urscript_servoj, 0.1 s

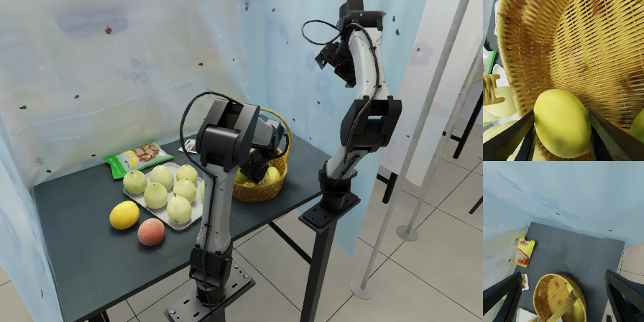R joints -43 59 94 -83 1 41, 154 -373 369, 49 -46 -74, -87 -23 -43, 91. L joints -64 108 68 -32 -34 3, 262 -84 75, 63 1 -78, -68 -49 -55, 55. Camera -384 459 719, 62 -53 -58, -65 -76 -1
servoj([-0.7436, 1.0242, 1.6355, -1.4484, 0.0118, 0.7098]) # right
rq_move(19) # right
servoj([-1.1118, 1.8772, 1.1954, -0.5547, -0.5990, 0.0467]) # left
rq_move(113) # left

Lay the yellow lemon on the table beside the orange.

rq_move(17) # right
servoj([-1.1683, 1.6797, 1.0762, -0.4743, -0.6858, 0.0006]) # left
rq_move(140) # left
